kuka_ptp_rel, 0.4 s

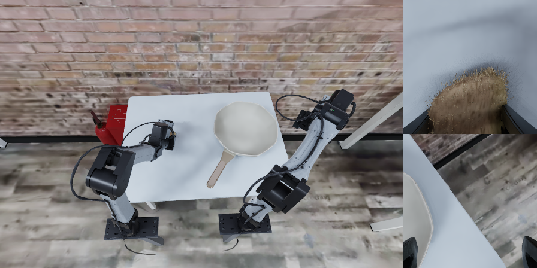R joints -43 92 99 -69 -4 -7, 289 -477 261, 40 -28 -87, -57 -82 0, 87. L joints -20 102 46 9 -4 -5, 402 95 26, 65 -16 -74, -24 -97 0, 49. Camera -127 -39 950, 51 -3 -86, -4 -100 1

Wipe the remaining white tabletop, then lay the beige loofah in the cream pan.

R: GRIP(88.1)
L: PTP_REL {A1 -12.66, A2 -20.53, A3 -18.98, A4 -2.97, A5 -7.82, A6 -10.14}
L: GRIP(34.8)
